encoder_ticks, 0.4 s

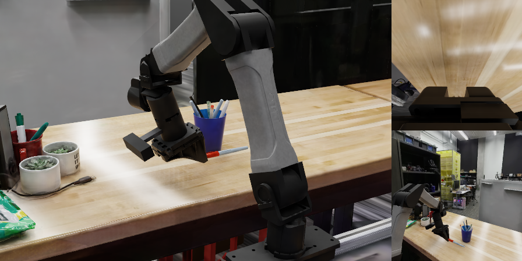R joints 9 114 77 -56 21 -81, 350 -49 37, 0 -36 -93, 100 1 0, 7. Camera -572 520 490, 81 -48 -34, -51 -86 2
2146,3344,2919,1409,2287,1124,7

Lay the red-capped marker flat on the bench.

2150,3379,2917,1435,2295,1135,0
